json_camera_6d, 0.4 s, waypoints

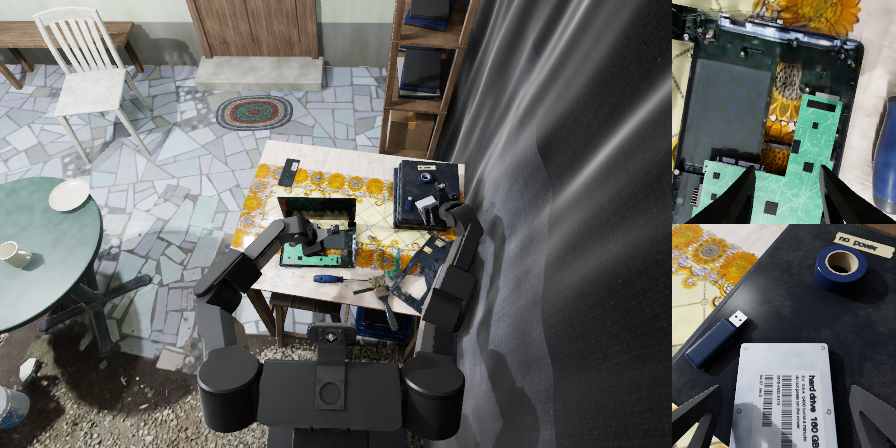R 331 -61 1358, -30 -22 93, 91 -37 20, 86. L -49 83 1349, 39 40 83, 16 85 -49, 44. Camera 1265, -2 -51 -86
{"right": {"position": [0.331, -0.061, 1.358], "rotation": [-0.300, -0.903, -0.307, 0.907, -0.370, 0.203], "gripper": 0.086}, "left": {"position": [-0.049, 0.083, 1.349], "rotation": [0.905, -0.328, -0.271, 0.163, 0.855, -0.493], "gripper": 0.044}}

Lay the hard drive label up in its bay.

{"right": {"position": [0.333, -0.054, 1.364], "rotation": [-0.302, -0.909, -0.288, 0.907, -0.367, 0.206], "gripper": 0.086}, "left": {"position": [-0.095, 0.082, 1.345], "rotation": [0.846, -0.473, -0.246, 0.325, 0.823, -0.467], "gripper": 0.044}}
